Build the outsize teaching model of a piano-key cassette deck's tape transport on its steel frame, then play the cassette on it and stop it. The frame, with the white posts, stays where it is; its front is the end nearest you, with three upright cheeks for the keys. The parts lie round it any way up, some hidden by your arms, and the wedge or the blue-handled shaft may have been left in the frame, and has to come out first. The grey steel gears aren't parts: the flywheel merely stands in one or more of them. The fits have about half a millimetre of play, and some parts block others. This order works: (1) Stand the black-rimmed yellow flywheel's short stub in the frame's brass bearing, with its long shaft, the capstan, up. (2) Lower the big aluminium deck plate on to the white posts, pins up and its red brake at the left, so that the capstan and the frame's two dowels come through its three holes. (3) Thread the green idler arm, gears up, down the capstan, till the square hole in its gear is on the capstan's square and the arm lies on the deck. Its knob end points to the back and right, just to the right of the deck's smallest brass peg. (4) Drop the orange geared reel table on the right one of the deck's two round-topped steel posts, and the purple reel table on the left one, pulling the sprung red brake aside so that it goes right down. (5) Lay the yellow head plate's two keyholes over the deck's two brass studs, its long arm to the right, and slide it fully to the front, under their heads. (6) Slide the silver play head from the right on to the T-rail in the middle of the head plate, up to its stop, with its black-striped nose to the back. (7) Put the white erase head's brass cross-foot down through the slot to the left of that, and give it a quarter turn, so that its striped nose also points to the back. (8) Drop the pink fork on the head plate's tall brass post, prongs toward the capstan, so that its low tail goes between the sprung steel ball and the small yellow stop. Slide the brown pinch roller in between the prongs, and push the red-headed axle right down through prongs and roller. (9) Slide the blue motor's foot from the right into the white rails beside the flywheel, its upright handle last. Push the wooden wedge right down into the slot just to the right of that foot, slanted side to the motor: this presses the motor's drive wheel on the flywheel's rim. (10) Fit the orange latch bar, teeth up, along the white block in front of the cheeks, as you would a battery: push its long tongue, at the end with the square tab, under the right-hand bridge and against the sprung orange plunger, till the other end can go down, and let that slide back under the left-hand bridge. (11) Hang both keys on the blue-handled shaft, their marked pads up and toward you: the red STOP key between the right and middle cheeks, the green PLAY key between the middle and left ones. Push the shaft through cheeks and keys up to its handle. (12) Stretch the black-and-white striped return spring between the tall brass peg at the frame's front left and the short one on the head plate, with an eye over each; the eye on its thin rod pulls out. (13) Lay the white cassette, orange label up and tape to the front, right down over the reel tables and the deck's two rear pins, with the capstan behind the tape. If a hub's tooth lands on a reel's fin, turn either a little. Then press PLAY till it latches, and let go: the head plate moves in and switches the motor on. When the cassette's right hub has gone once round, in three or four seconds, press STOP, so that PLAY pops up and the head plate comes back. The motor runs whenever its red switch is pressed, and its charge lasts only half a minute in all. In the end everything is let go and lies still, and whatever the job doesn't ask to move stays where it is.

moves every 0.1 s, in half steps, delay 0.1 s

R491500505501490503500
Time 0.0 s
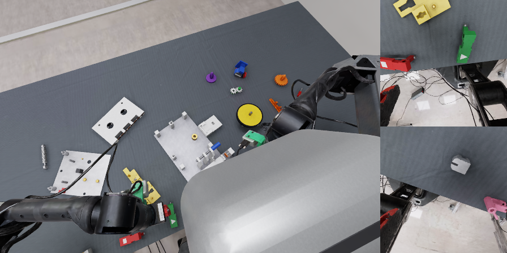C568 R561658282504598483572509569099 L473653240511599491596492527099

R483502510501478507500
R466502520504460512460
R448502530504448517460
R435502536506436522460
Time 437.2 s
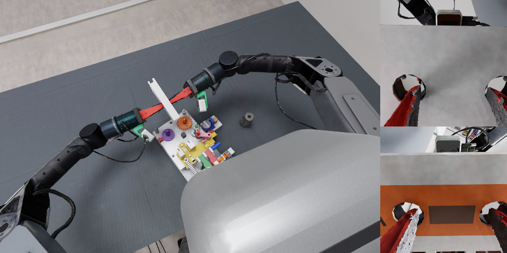C568 R482633325418513444515410459063 L479634325590494542486590542058

hold
hold
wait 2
R500500500500500500495
R500500500500500500495
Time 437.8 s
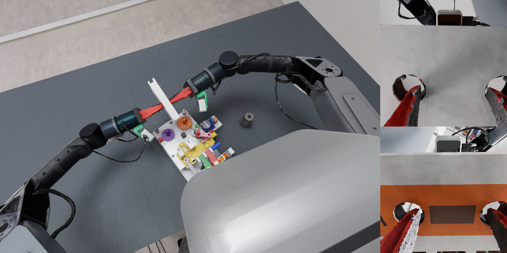C568 R482633325418513444515410458060 L479634325590494542486590542058

hold
hold
hold
R501500498500500500506
hold
hold
hold
hold
hold
R497500501
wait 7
L500500500500500500514
L501500498500500500510
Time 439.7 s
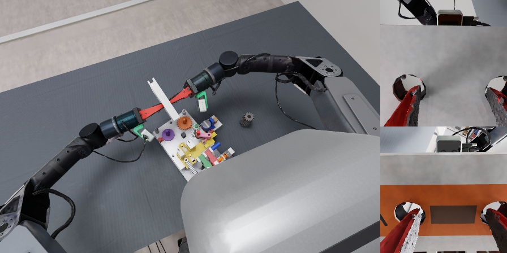C568 R482633326418513444514410458059 L479634325590494542486590542060

R500498500499500502505 L500500500499500502505
R498496499
R498496499
hold
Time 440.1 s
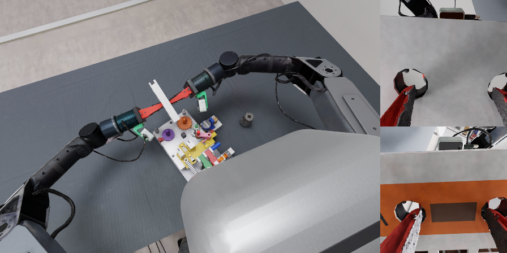C568 R482634326418512444515410458058 L479633325590494543486590542068

hold
hold
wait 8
L487500495
L472500488
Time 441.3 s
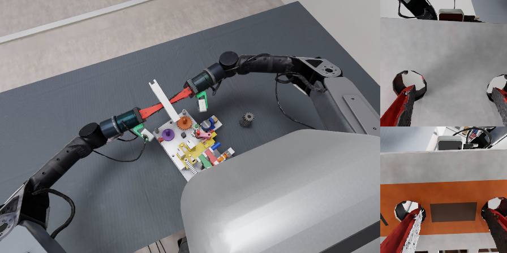C568 R482633326418512444515410458058 L479633325590495542486590542068

L450502479
L437504474
L438506478
L447506482
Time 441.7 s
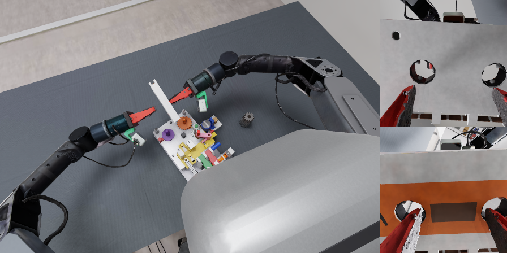C568 R482633326418512444515410458058 L471633321591494541487590542068

L472504490
L488502497
hold
hold
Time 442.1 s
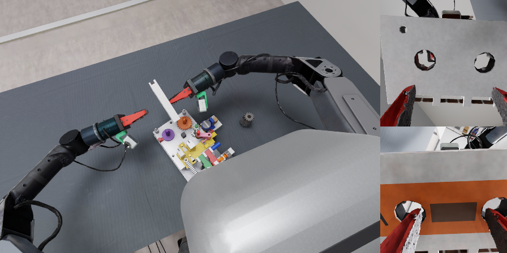C568 R482633326418512444515410458058 L466633319591495542486590542068

hold
R500502500508496501500 L480502492
R503504499514490504500 L462502482
R502506496526480506500 L429506468501500503500
R499508497533476509500 L406508456500500504500
R497508497540470512500 L412514441505506524500
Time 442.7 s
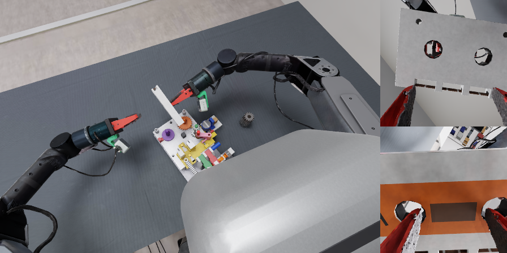C568 R483635325423517439522417449058 L458634314592495540487589543068

R497508492544466514500 L432518428513514542500
R494508493544466514500 L444516411521522559500
R494506493544464514500 L445518397523528570500
R496508494544462514500 L444518390523530575500
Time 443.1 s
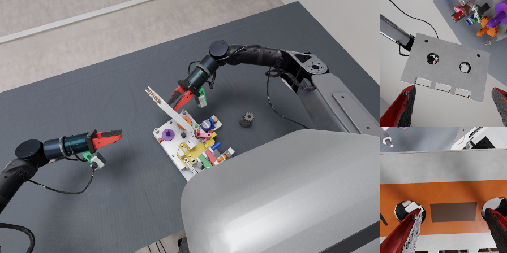C568 R484638324436530429544439434058 L445639299593523529465576554068

R496506494543462516500 L442516389524530573500
R494508493541462515500 L445518388524530573500
R497508492540462512500 L445518388524530573500
R496508494540462512500 L447516389524530573500
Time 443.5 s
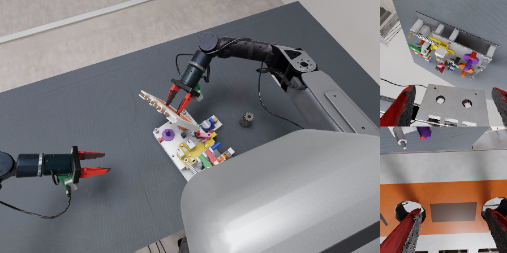C568 R485641324452546426567465435058 L434645277574565516448541575068

R496508494542460513500 L447518387524530573500
R497508497542460513500 L448518385524532573500
R498508495540458512500 L448518385524530573500
R500510496539458510500 L454516396522526566500
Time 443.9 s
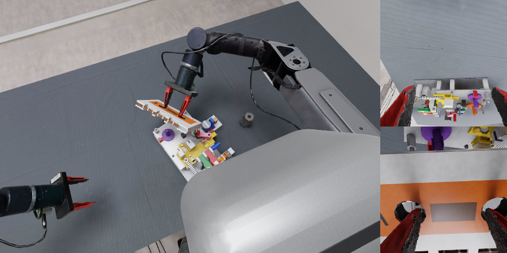C568 R485645323467564430586490450058 L423650256535592517456500590068

R500512496539458510500 L461514406519524558500
R500514494539456510500 L473510430511518541500
R501514492539456510500 L483508447506510528500
R500514494540456508500 L493504475503506514500
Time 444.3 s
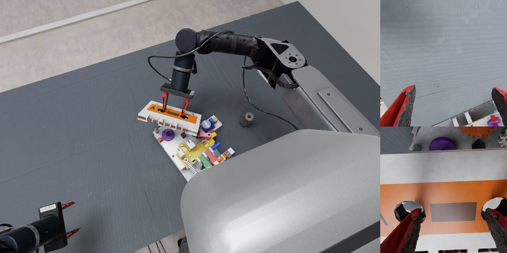C568 R485648323481580443597507477058 L415652241503597525474476594068

R500514496538456507500 L503502488
R502514496539456505500
R502516494540454504500
R502516494540454504500
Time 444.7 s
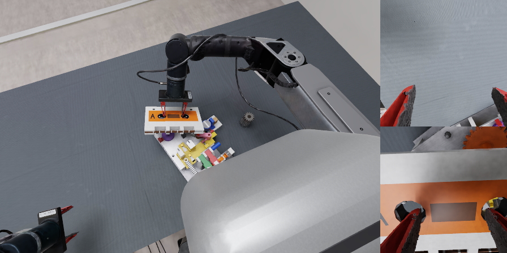C568 R486652322491592462598514511058 L415652239500597526476475594068

R502516496540456502500
R503518497540456502500
R502520496539456499500
R502524496533464499500
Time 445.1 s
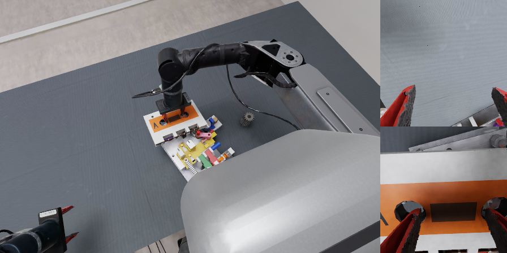C568 R486655322498599487590507544058 L415652239500597526477475594068

R500528494527472498500
R502532494513484499500
R503534497504494500500
R502524501
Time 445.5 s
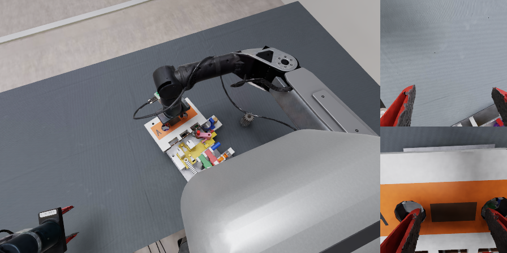C568 R486659321500600501581499558058 L415652239500597526477475594068

R502512501
R500504504
R500502504
R500502504
R500502504
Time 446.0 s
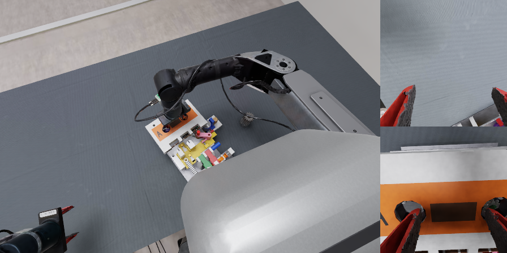C568 R486661321500600501581499558058 L415652239500597526477475594068

R501502503
hold
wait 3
R499506502
R501512503
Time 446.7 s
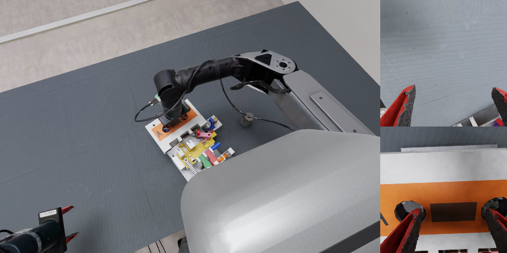C568 R486662321500600502581499559058 L415652239500597526477475594068

R501516503
R502516501
R500516500
R499514502
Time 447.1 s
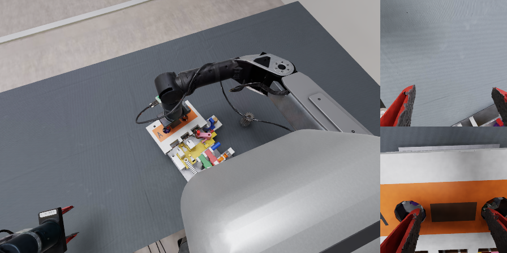C568 R486664321500600502581499559058 L415652239500597526477475594068

R501510503
R500504504
hold
hold
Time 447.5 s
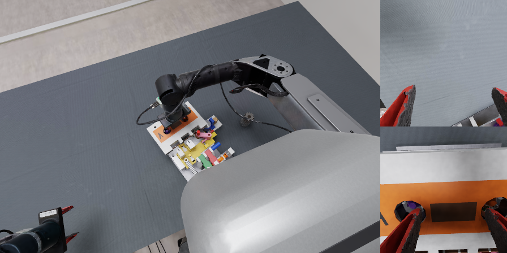C568 R487666321500600502581498559058 L415652239500597526477475594068

hold
hold
hold
R499500502501500498505
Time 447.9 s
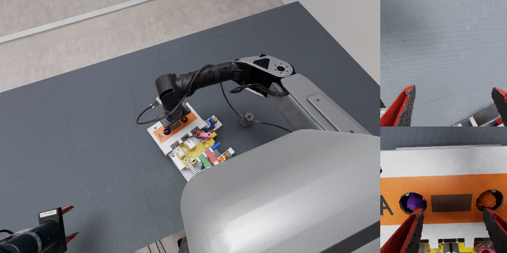C568 R487666321500600502581499559054 L415652239500597526477475594068

hold
R499500497500500500505
R499500497500500500505
hold
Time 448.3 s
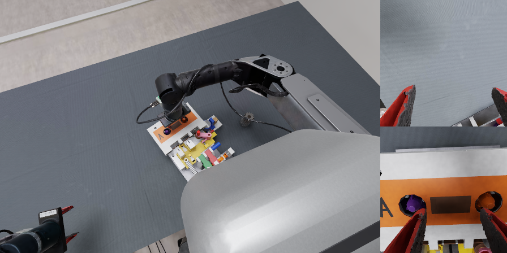C568 R486666322500600502581498559047 L415652239500597526477475594068

R501500498500500500505
hold
R500500500500500500505
hold
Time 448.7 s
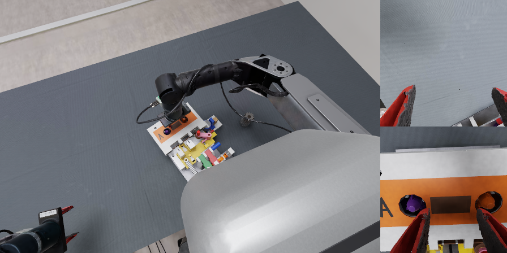C568 R486666322500600502581498559041 L415652239500597526477475594068

R500500500500500500505
hold
R500500500500500500505
hold
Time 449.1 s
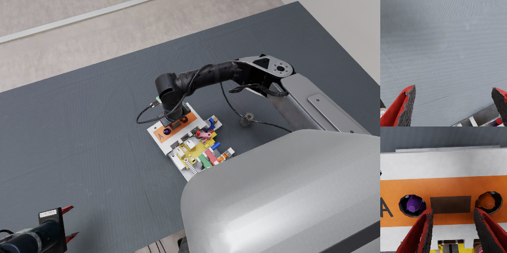C568 R486666322500600502581498559035 L415652239500597526477475594068

R500500500500500500505
hold
R500500500500500500505
hold
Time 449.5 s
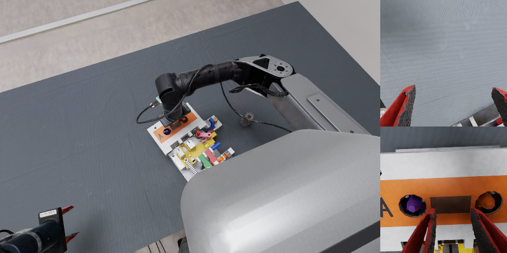C568 R486666322500600502581498559029 L415652239500597526477475594068

R500500500500500500505
hold
R500500500500500500505
hold
